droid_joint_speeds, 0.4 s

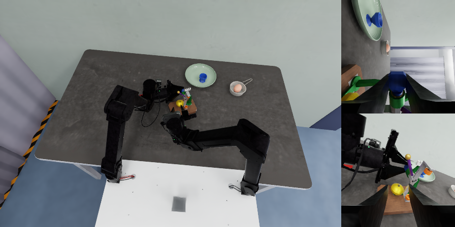R joints 67 107 55 32 59 -3, 318 39 138, 97 10 -23, 17 -93 32, 35. L joints -16 122 62 56 50 -84, 453 27 116, 39 -92 -7, 1 -8 100, 26. Camera -181 40 911, 52 3 -86, 9 -100 1

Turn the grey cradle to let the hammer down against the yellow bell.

[-0.25, 0.15, -0.64, 1.41, -0.61, -0.02, 0.60, 0.00, 0.00, 0.00, 0.00, 0.00, 0.00, 1.00]
